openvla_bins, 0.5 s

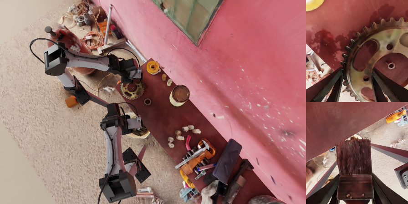R -137 137 852, 21 18 96, 20 96 -22, 47. L -141 -154 964, 25 16 96, 2 99 -17, 51. Camera 946, 0 -18 -98

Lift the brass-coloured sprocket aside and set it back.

128 128 128 128 128 128 12 128 128 128 127 127 128 22
